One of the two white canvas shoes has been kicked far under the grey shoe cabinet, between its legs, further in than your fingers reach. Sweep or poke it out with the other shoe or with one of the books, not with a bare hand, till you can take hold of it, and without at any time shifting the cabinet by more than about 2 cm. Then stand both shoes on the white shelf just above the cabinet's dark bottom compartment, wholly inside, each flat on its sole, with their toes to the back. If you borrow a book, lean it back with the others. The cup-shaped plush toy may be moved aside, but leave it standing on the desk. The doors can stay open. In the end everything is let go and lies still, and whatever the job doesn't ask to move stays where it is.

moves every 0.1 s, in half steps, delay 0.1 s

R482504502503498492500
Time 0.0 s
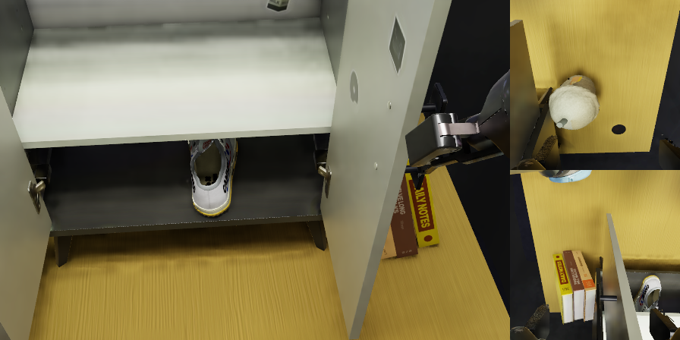C549 R547612349494589546401499489088 L370653362497589546400500494088

R435520505509492475500
R368544508521482450500
R314572505530470427500
R282598498536462412500
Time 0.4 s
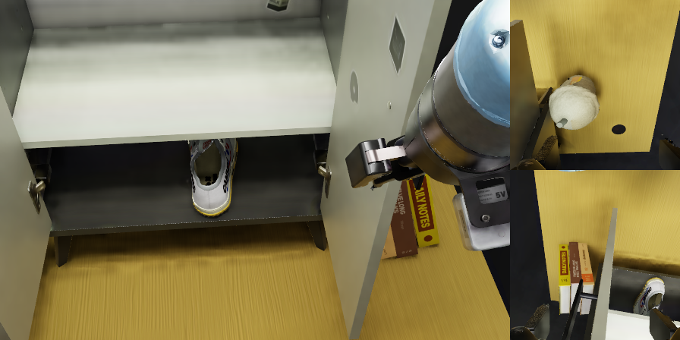C549 R532616351508584553404520483088 L370653362497589546400500494088

R277622489537458404500
R293636481535458404500
R324634476532460414500
R366616477524466429500
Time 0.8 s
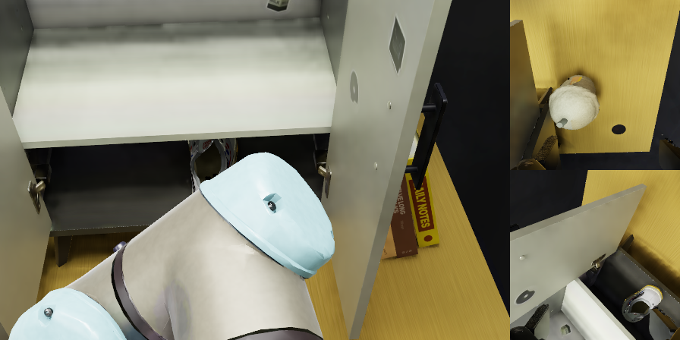C549 R493638349534556576439574473088 L370653362497589546400500494088

R417576485516478456500
R465536491507490479500
R492508497
hold
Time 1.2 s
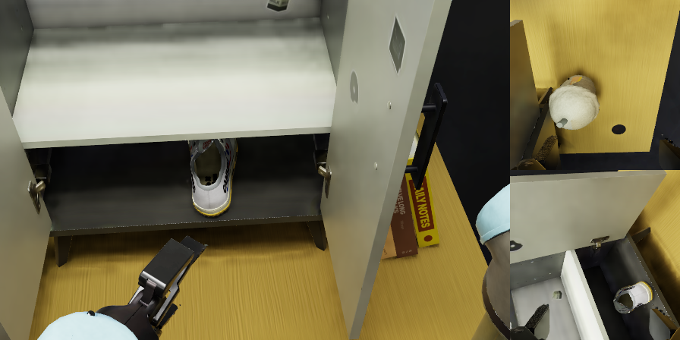C549 R479651346536539585464590474088 L370653362497589546400500494088

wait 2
R499500506501500496500
R499498524504494486500
R497496550510488471500
R496496574514480456500
R491498594516476440500
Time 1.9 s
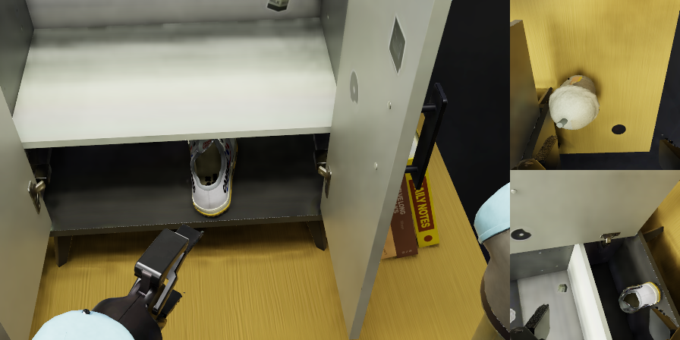C549 R478650354535529589480595477088 L370653362497589546400500494088

R485502607514472427500
R480512614512470415500
R476528618507466406500
R474548616502466397500
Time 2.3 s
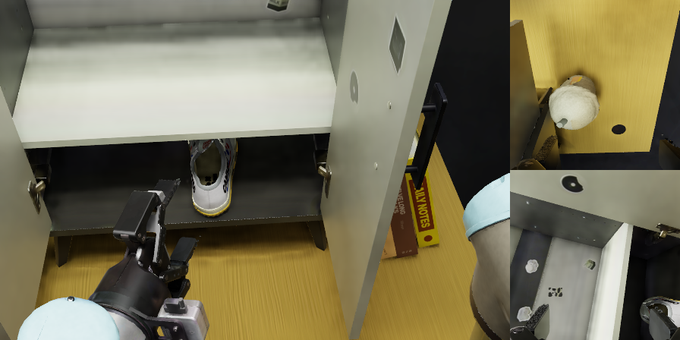C549 R475652374525505597534593486088 L370653362497589546400500494088

R476570612494466394500
R482594604489466391500
R493614596482468395500
R505632581478468398500
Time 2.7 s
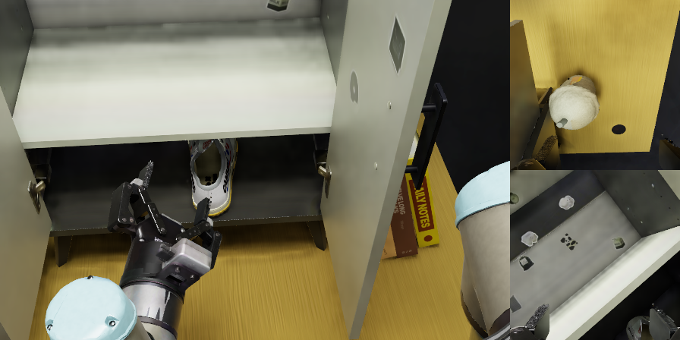C549 R471667393504500600587549496088 L370653362497589546400500494088

R519642567474472408500
R533640551473474416500
R539630538474478428500
R541612524474482442500
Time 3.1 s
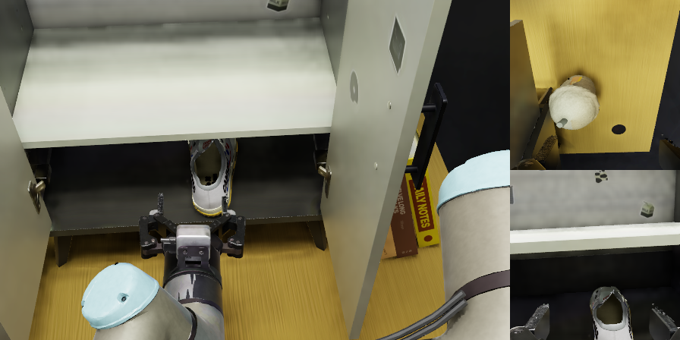C549 R475690403492516598600502507088 L370653362497589546400500494088

R537586513480488457500
R525554506487492474500
R512524502495498489500
R504506501
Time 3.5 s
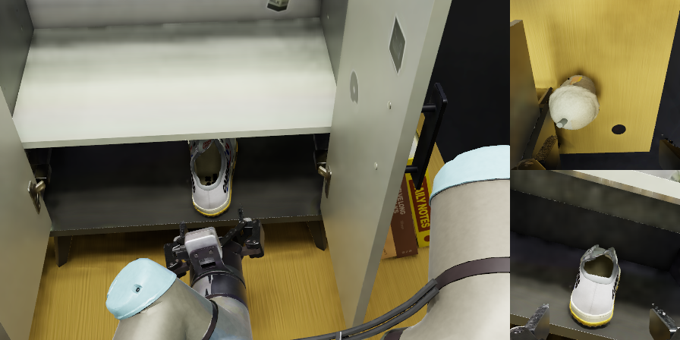C549 R481704405491530595596478517088 L370653362497589546400500494088

hold
hold
hold
R496504512
R493508523
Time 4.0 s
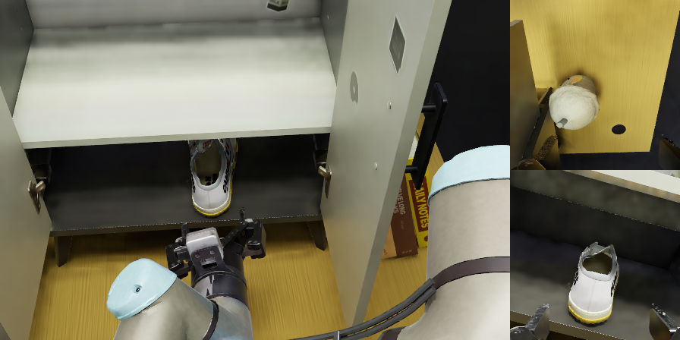C549 R481705406491530595596478516088 L370653362497589546400500494088

R492512531
R494512527
R494512527
R494512529
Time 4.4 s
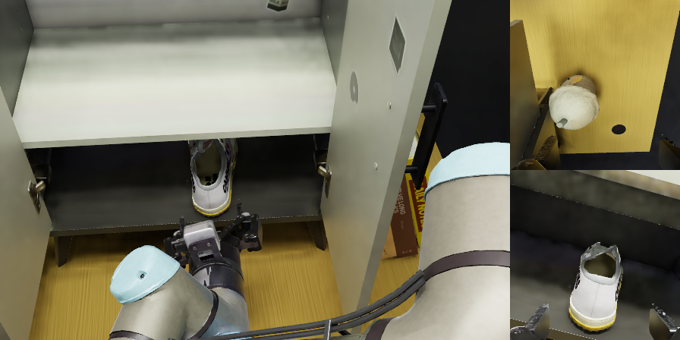C549 R479707411491530595596478516088 L370653362497589546400500494088

R494512531
R496512532
R496512532
R496512532
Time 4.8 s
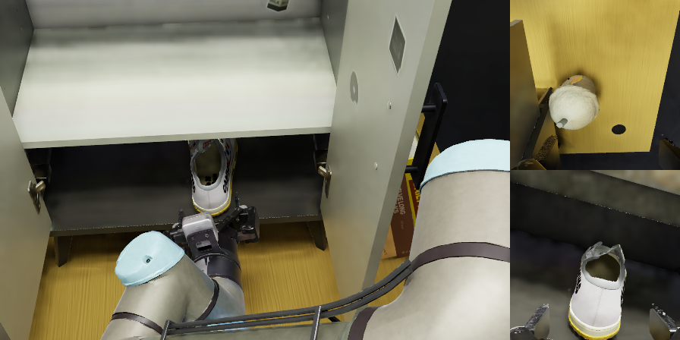C549 R478708416491530595596478516088 L370653362497589546400500494088

R497508522
R497506520
R497506520
R499506524
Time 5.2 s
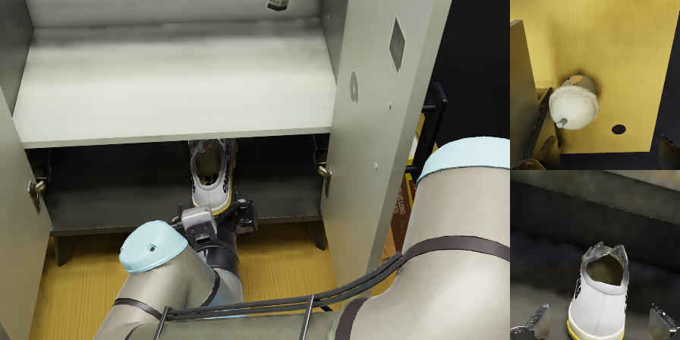C549 R478710420491530595596478516088 L370653362497589546400500494088

R499506522
R499504520
R498506518
R498504514
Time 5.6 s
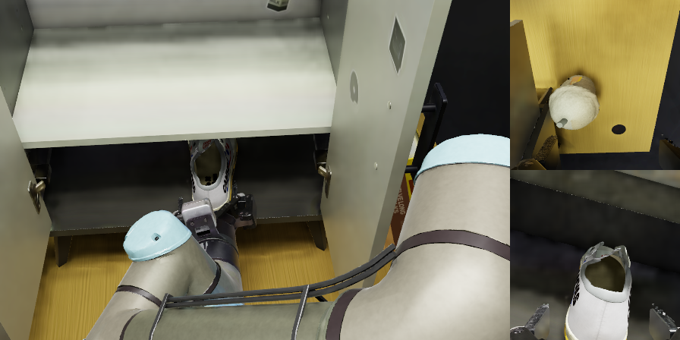C549 R477711424491530595596478516088 L370653362497589546400500494088

R498504514
R500502512
R500504512
R501504510
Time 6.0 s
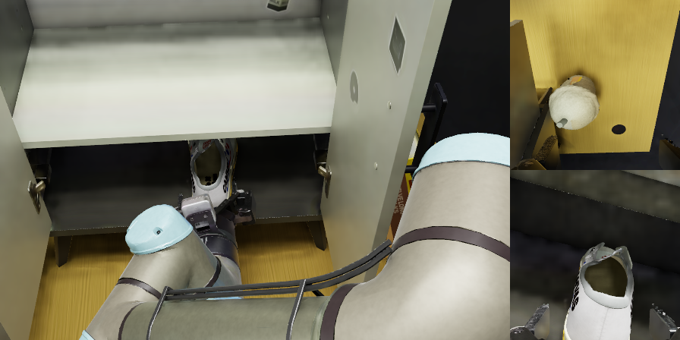C549 R477711426491530595596478516088 L370653362497589546400500494088

R499504510
R499502508
R499502508
R501502508
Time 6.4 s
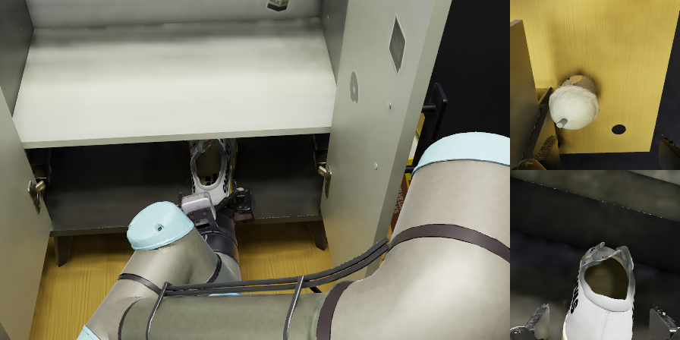C549 R477712427491530595596478516088 L370653362497589546400500494088

R501502508
R499502506
R499502506
R499502506
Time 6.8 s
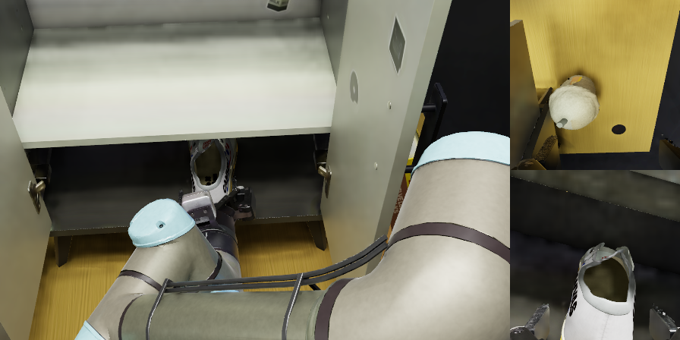C549 R477712428491530595596478516088 L370653362497589546400500494087

R501502508
R499502508
R499502508
R499502506
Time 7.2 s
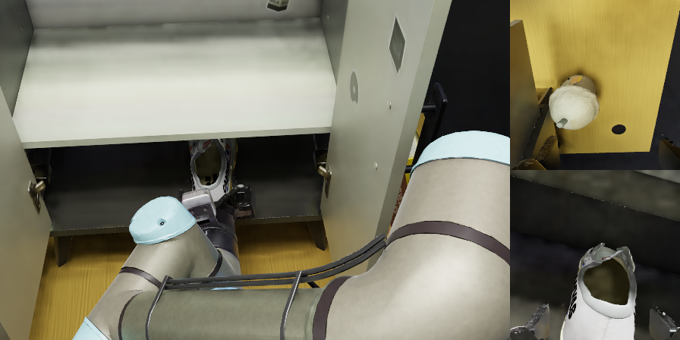C549 R477712429491530595596478516088 L370653362497589546400500494087

R501502506
R501502506
R499502504
R500500502500502500460
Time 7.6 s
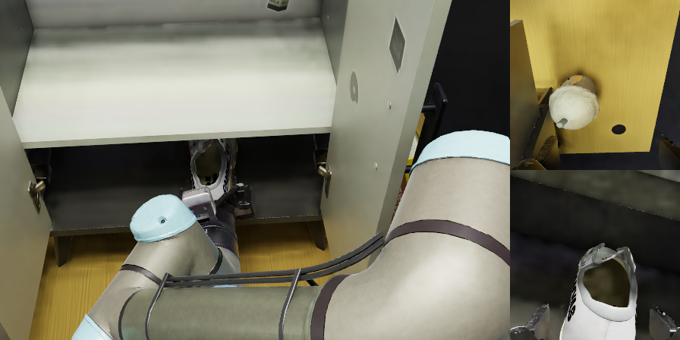C549 R477713430491530595596478516088 L370653362497589546400500494087

R500500502500502500460
R500500502500502500460
R498502500500500500460
R500502500500500500460
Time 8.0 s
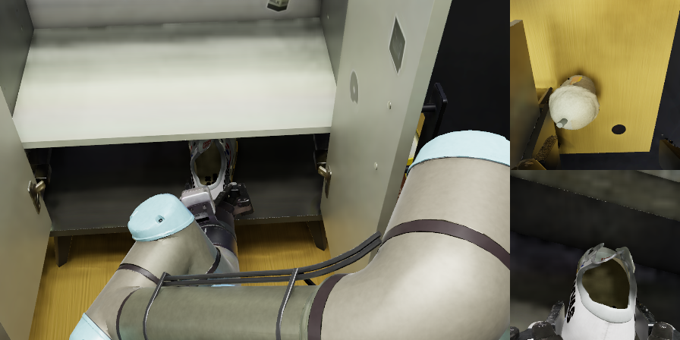C549 R477713431492530595596478515065 L370653362497589546400500494087

R500500500500500500460
R500500500500500500460
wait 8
R501488496
R501478492
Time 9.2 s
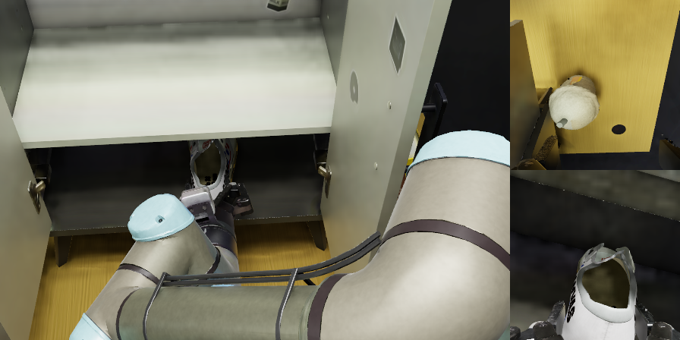C549 R477713431492530595596478515064 L370653362497589546400500494087

R501466490
R499464492
R499470494
R501482496
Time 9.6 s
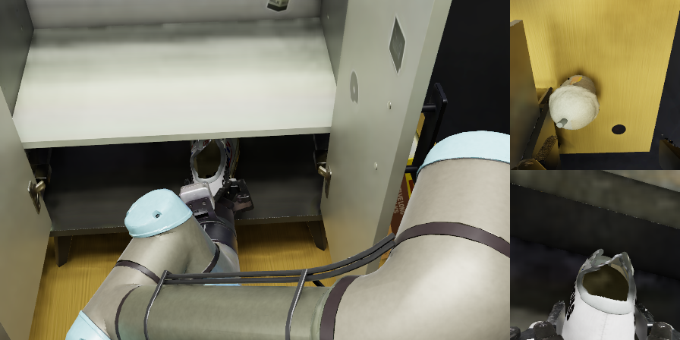C549 R477707429492530595596478515064 L370653362497589546400500494087

R500490498
R500494500
hold
hold
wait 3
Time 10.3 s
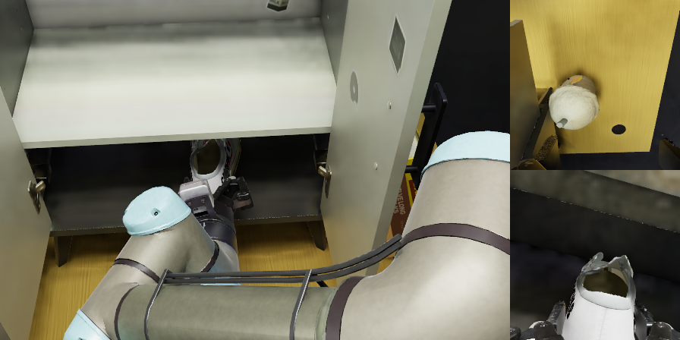C549 R477706429492530595596478515063 L370653362497589546400500494087

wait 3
R500510502
R499518506
R501524506
R503526506
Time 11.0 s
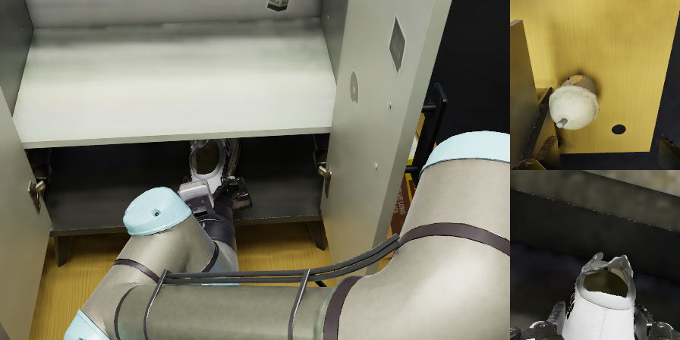C549 R477707429492529595597478515063 L370653362497589546400500494087

R501524504
R501524506
R501522504
R502518502
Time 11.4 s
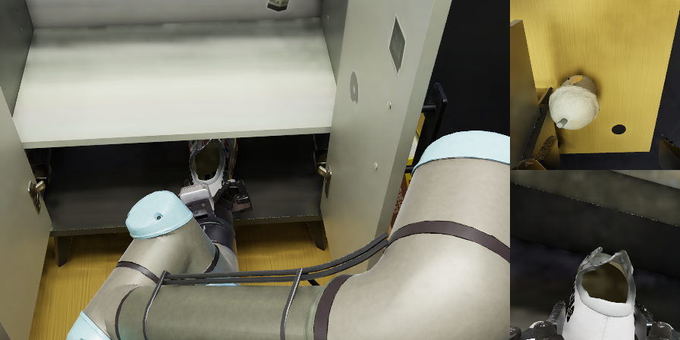C549 R477711431492529595597478515063 L370653362497589546400500494087

R502512500498500498525
R502508500498500498525
R502506500498500498525
R500506500500500500517
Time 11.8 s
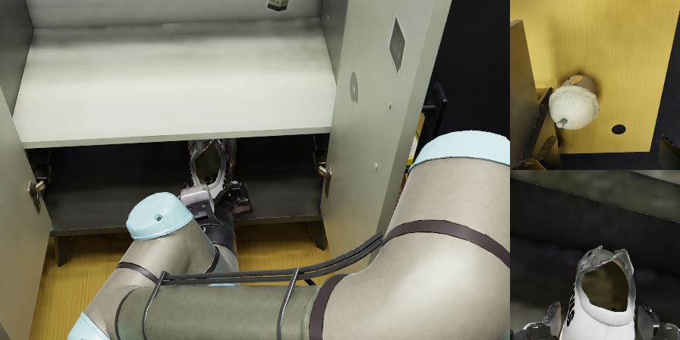C549 R477712431492530595596478515083 L370653362497589546400500494087

R500506500500500500505
R500504500
hold
hold
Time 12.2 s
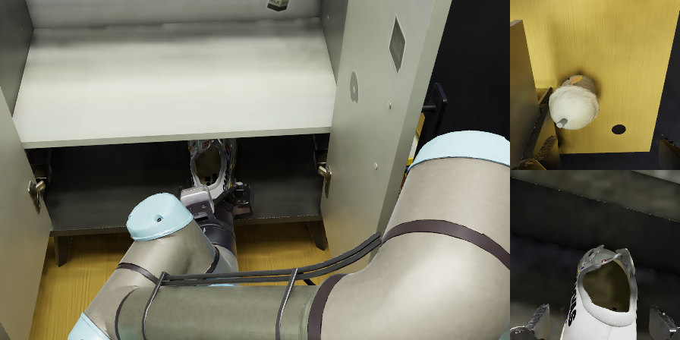C549 R477712431492530595596478515088 L370653362497589546400500494087

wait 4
R501500504500498502500
R501500508501498504500
R501498510503498506500
R499496510503500506500
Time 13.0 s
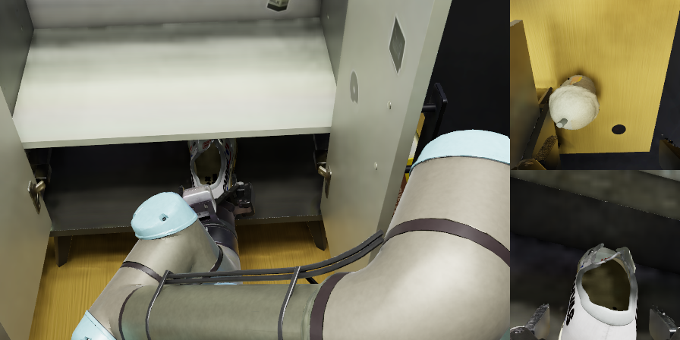C549 R477713432491529595597480516088 L370653362497589546400500494087

R499496508503500506500
R499496508501500506500
R499498508501500506500
R499498506
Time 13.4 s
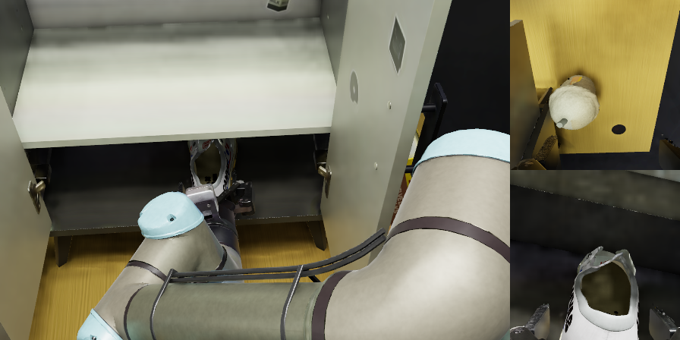C549 R477713433490528596597483515088 L370653362497589546400500494087

R499496506501500504500
R499496506501500504500
R499498506503500505500
R499498506503500505500
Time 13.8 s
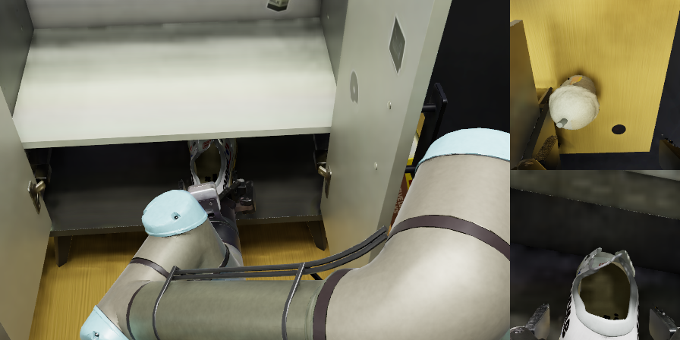C549 R476712434489526596598486515088 L370653362497589546400500494087

R499498506
R499498506501498504500
R499498506
R499498506501500504500
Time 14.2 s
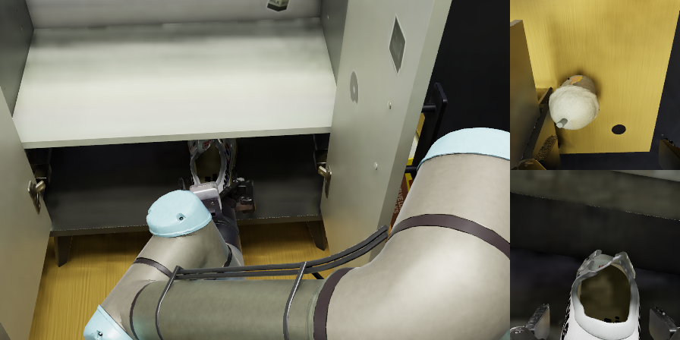C549 R476713435488525596598488516088 L370653362497589546400500494087

R499494506501500504500
R499494506
R499498504502500502460
R500498500500500502460
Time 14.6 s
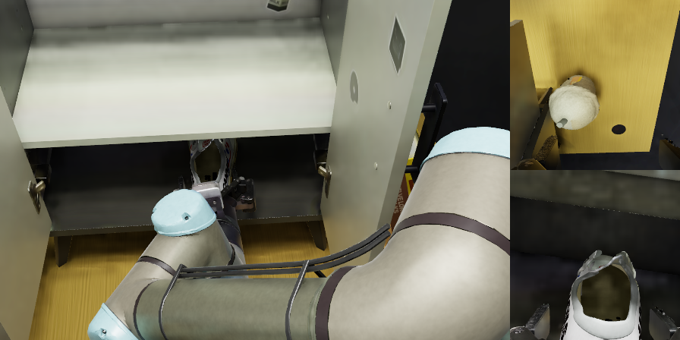C549 R476712436487524596598489516086 L370653362497589546400500494087

R500498500500500500460
R500498498500500500460
R500498500500500500460
R500498500500500502460
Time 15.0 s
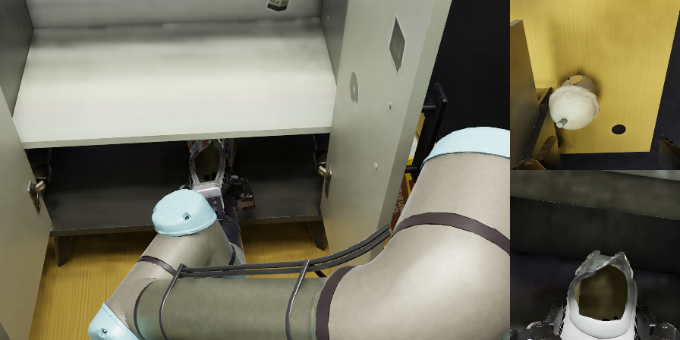C549 R477712436488524596598489515067 L370653362497589546400500494087

R498498500500500500460
hold
hold
hold
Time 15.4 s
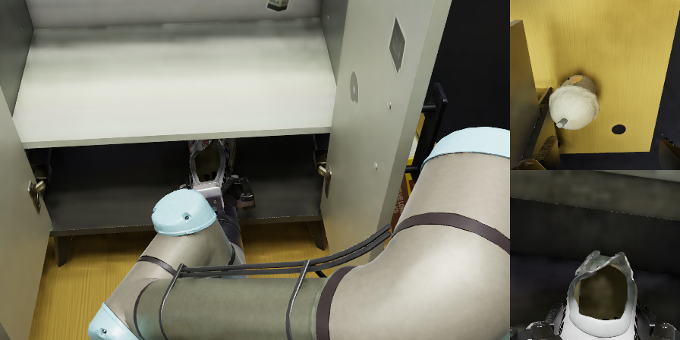C549 R477712436488524596598489515066 L370653362497589546400500494087

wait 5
R501490496
R501478494
R501466490
R501464492
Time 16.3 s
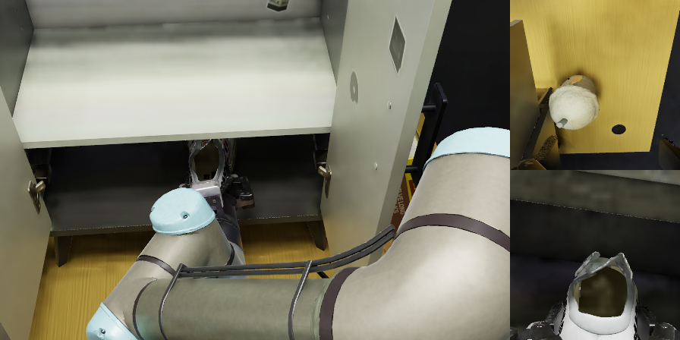C549 R476709435488524596598489515066 L370653362497589546400500494087

R501466492
R501478496
R500488498
hold
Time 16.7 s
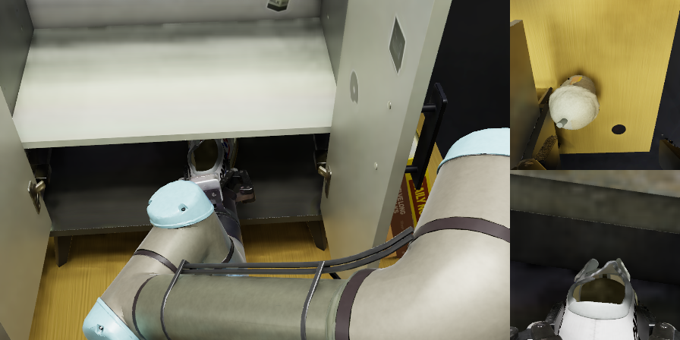C549 R476705434488524596598489515066 L370653362497589546400500494087

hold
hold
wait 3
R502496488
R505492478
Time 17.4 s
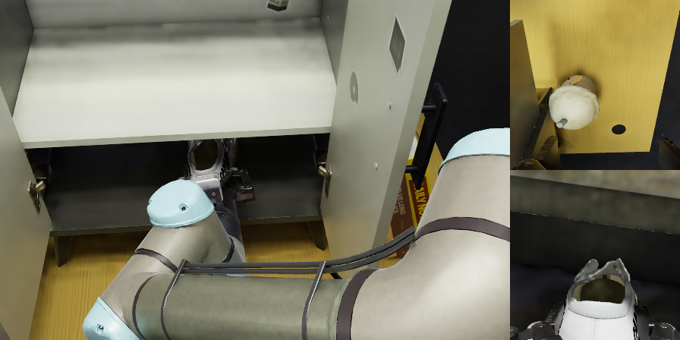C549 R476705434488524596598489515066 L370653362497589546400500494087

R506488469
R506490473
R504490472
R506490473
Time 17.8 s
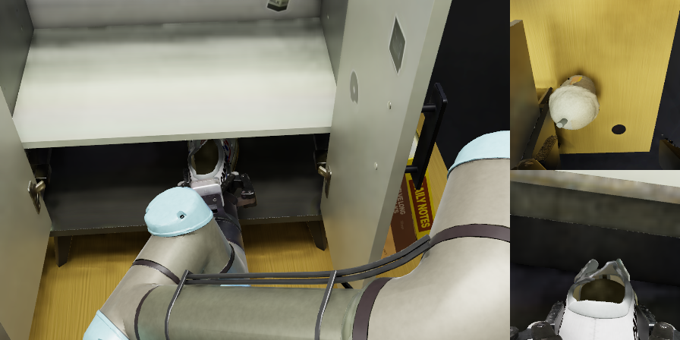C549 R477702429488524596598490515066 L370653362497589546400500494087

R506488469
R506488469
R506488471
R506488471
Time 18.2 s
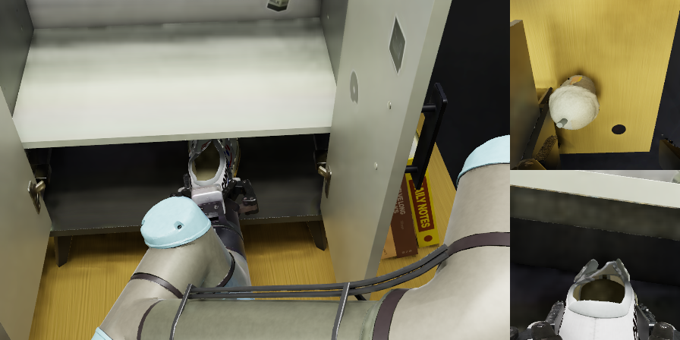C549 R478700424488524596598490515066 L370653362497589546400500494087

R506488471
R503492478
R505492480
R505490478
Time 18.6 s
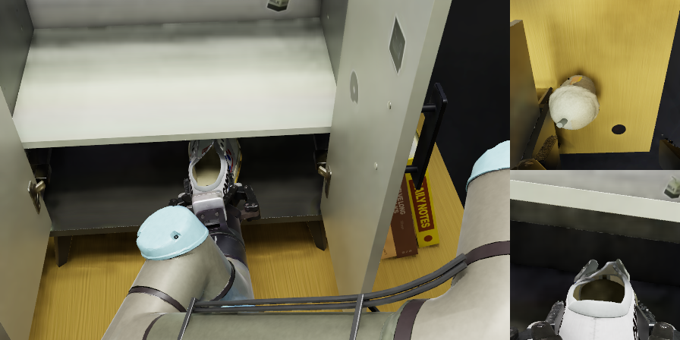C549 R478698419488524596598490515066 L370653362497589546400500494087

R506488475
R505490476
R505492478
R505492480
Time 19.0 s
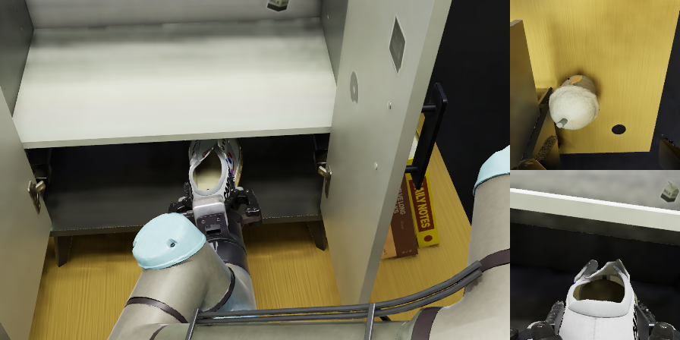C549 R479695414488524596598490515066 L370653362497589546400500494087

R504492482
R504494484
R504494486
R504496488
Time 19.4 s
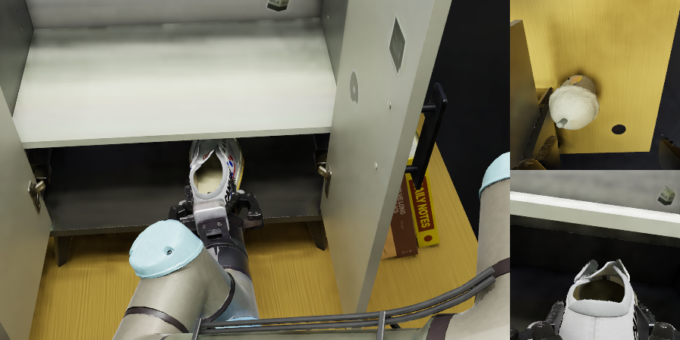C549 R480694412488524596598490515066 L370653362497589546400500494087

R503496490
R504494482
R505490476
R506486471
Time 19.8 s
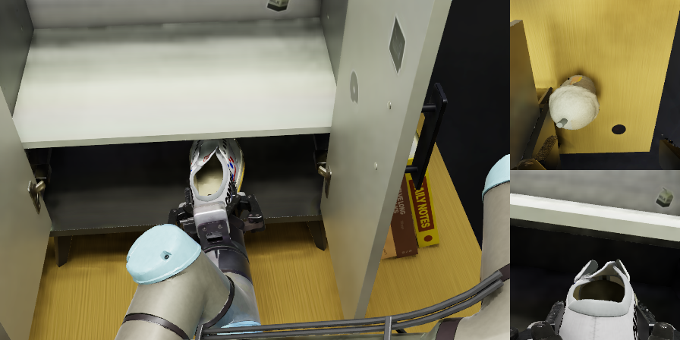C549 R480692409488524596598490515066 L370653362497589546400500494087

R505490480
R501496490
hold
hold
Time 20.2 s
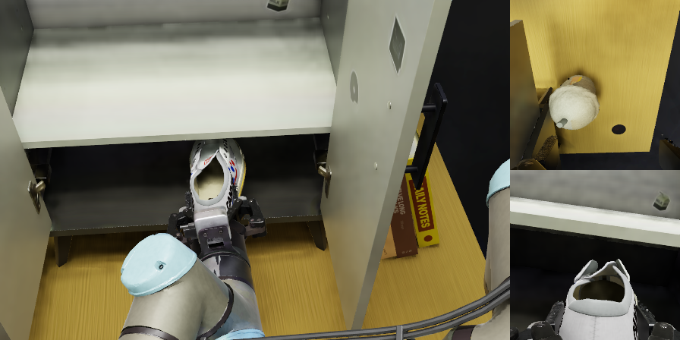C549 R480690406488524596598490515066 L370653362497589546400500494087

hold
R506502489
R509502477498502500490
R512502469498504500490
R509502475
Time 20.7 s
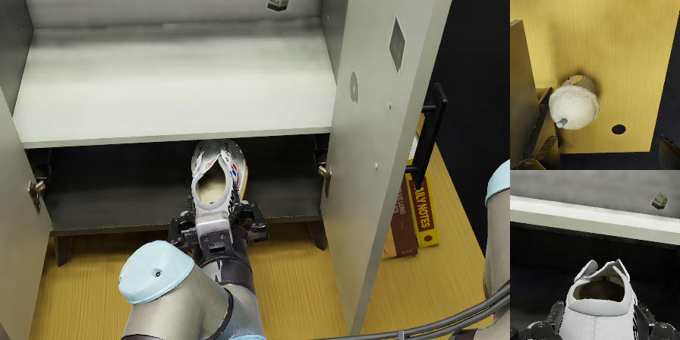C549 R481690404488524596598490515066 L370653362497589546400500494087

R509504475498504500490
R512504473
R512502469496504499490
R512502469
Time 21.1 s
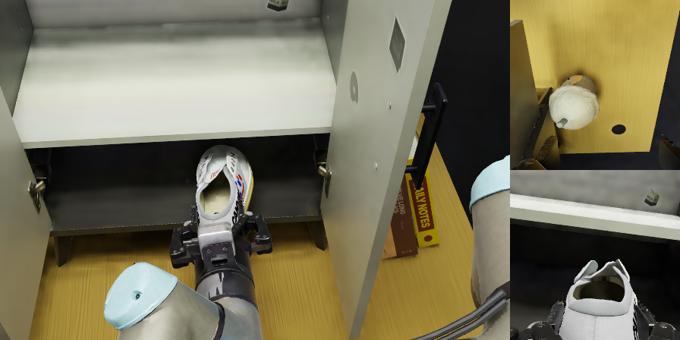C549 R483691399490526596599490512066 L370653362497589546400500494087

R512502473498504500490
R510504473498504500490
R512504471
R512504469498504498490
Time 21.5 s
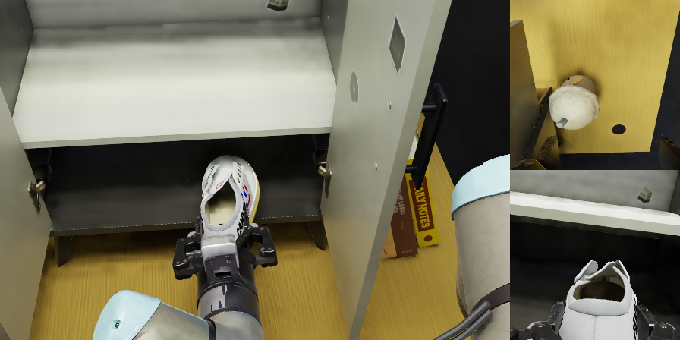C549 R485691393493527596599490510066 L370653362497589546400500494087

R512504469498504498490
R510504473
R512504473498504500490
R512504471
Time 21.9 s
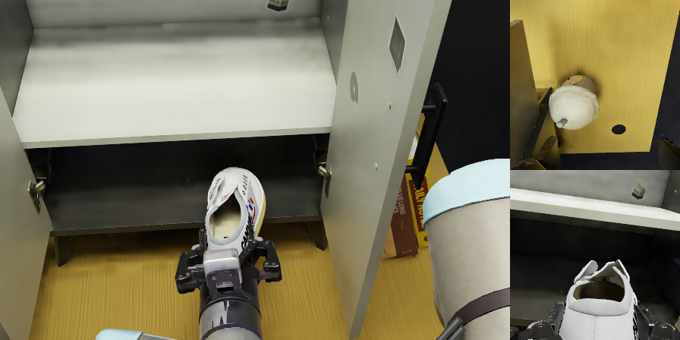C549 R487691388495528596599490508066 L370653362497589546400500494087

R512506469498506500490
R512506469
R512506473498504500490
R510508473498504500490
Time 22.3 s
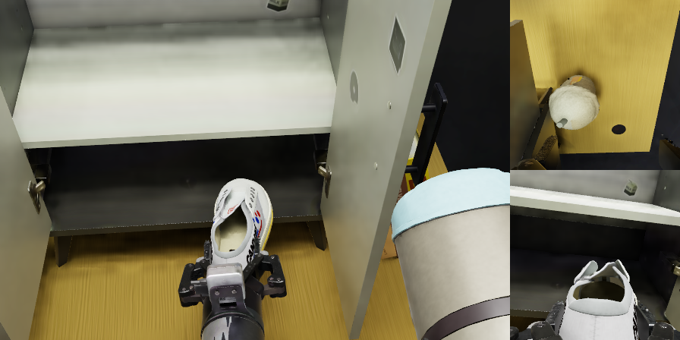C549 R490692382498529596599490505066 L370653362497589546400500494087

R510510473
R512512471500504498490
R512512471500504498490
R511512475
